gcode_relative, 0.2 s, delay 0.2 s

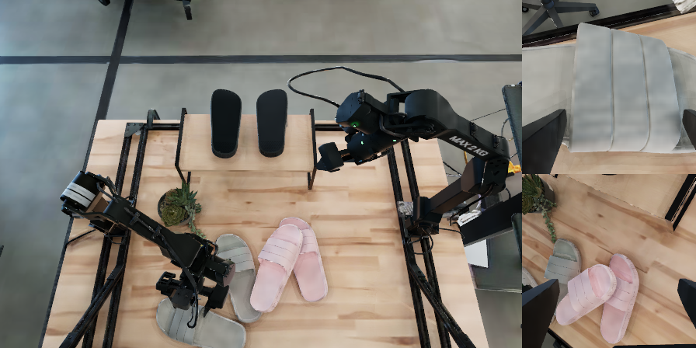R 57 -151 342, 5 45 -89, 42 -82 -39, 79. L -238 207 52, -63 15 -76, 25 97 -2, 79. Camera -303 15 1047, 43 0 -90, 0 -100 0

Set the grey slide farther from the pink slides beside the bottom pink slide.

T1 G91 G1 X0.0 Y0.0 Z0.0 A0.0 B0.0 C0.0 S79.8
T2 G91 G1 X-2.5 Y1.2 Z-3.8 A0.0 B0.0 C0.0 S79.8
